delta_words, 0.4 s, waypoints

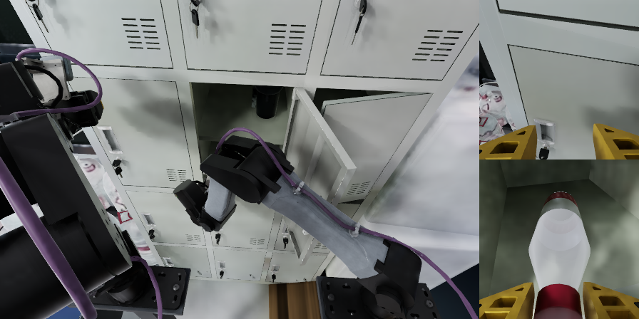R -46 662 524, 27 27 92, 96 2 -28, 31. L -336 325 471, -11 32 94, 99 -8 15, 35. Camera 525, 1 73 68, 100 -2 0

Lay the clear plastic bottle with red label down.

R right 25 down 35 away 49 tipnear 5 cw 1 close 2 L right 0 close 1
